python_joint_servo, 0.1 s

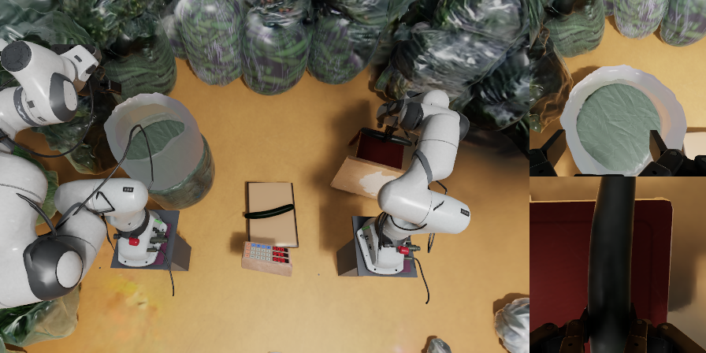R joints -18 76 -1 -75 0 150 -93, 628 -686 277, -2 0 -100, 96 -28 -2, 39. L joints 5 -63 7 -161 1 126 7, 354 532 907, 50 -1 -87, 1 -100 2, 88. Camera -299 -1 1665, 43 0 -90, 3 -100 2
right.servo_j([-0.313, 1.330, -0.010, -1.318, 0.006, 2.618, -1.623])
right.gripper.move(0.039)
left.servo_j([0.082, -1.102, 0.117, -2.802, 0.018, 2.208, 0.127])
left.gripper.move(0.088)

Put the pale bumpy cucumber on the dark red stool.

right.servo_j([-0.315, 1.370, -0.009, -1.278, 0.008, 2.644, -1.624])
right.gripper.move(0.000)
